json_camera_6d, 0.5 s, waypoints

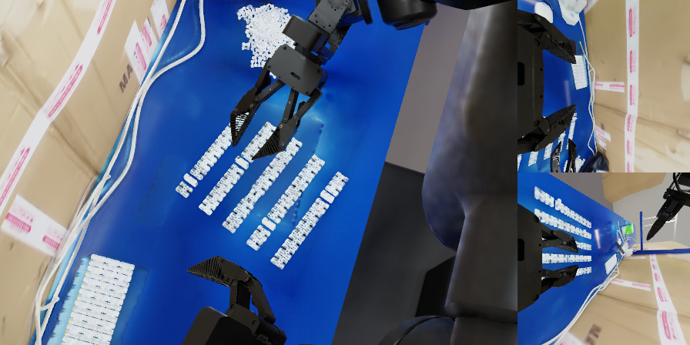R -19 -36 998, -55 81 19, -79 -58 18, 33. L -115 155 775, -71 -22 67, 47 -86 22, 95. Camera 987, 0 -29 -96
{"right": {"position": [-0.019, -0.036, 0.998], "rotation": [-0.252, 0.053, -0.966, -0.794, -0.582, 0.175], "gripper": 0.033}, "left": {"position": [-0.115, 0.155, 0.775], "rotation": [-0.529, -0.468, -0.708, 0.468, -0.857, 0.216], "gripper": 0.095}}

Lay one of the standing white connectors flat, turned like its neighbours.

{"right": {"position": [-0.019, -0.026, 1.021], "rotation": [-0.252, 0.052, -0.966, -0.795, -0.580, 0.176], "gripper": 0.032}, "left": {"position": [-0.115, 0.155, 0.775], "rotation": [-0.529, -0.468, -0.708, 0.468, -0.857, 0.216], "gripper": 0.095}}
